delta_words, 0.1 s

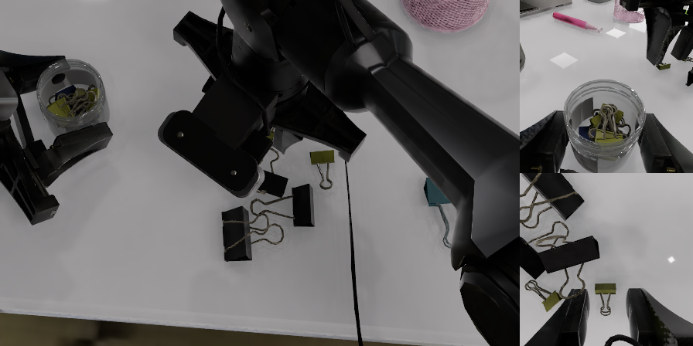R 42 824 337, 0 100 1, -80 -1 59, 28. L -109 825 348, 78 41 47, 52 -2 -85, 49. Camera 853, 5 94 33, 100 -5 0

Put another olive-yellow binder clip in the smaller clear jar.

R down 16 tipnear 1 tipright 1 open 1 L right 0 close 6
